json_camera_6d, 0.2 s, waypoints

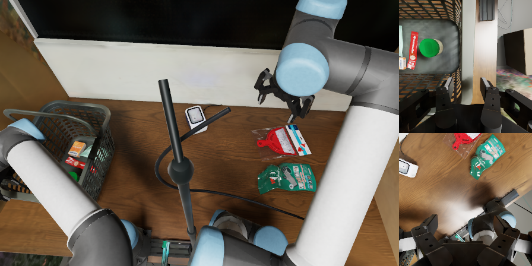R 204 -61 651, -1 55 83, 72 58 -37, 85. L -610 182 776, -2 55 83, -12 83 -55, 42. Camera 1081, 1 -55 -83
{"right": {"position": [0.204, -0.061, 0.651], "rotation": [0.690, -0.598, 0.407, 0.723, 0.581, -0.374], "gripper": 0.085}, "left": {"position": [-0.610, 0.182, 0.776], "rotation": [0.993, 0.105, -0.051, -0.115, 0.828, -0.549], "gripper": 0.042}}

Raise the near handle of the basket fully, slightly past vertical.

{"right": {"position": [0.204, -0.061, 0.651], "rotation": [0.691, -0.598, 0.407, 0.723, 0.581, -0.374], "gripper": 0.085}, "left": {"position": [-0.611, 0.196, 0.794], "rotation": [0.993, 0.104, -0.052, -0.116, 0.826, -0.552], "gripper": 0.042}}
